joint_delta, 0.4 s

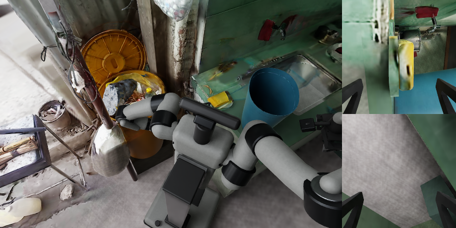R joints -56 143 -38 -134 17 -31 -73, 273 -392 303, 5 -10 -99, 94 33 1, 90. L joints 3 64 -63 -132 119 -43 -34, 412 82 14, 95 -32 4, -4 1 100, 90. Torso joints 709. Base. Camera -293 -62 991, 49 27 -83, 47 -88 -1

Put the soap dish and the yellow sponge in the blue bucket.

R500500500500500500500501 L517496533500491511518501
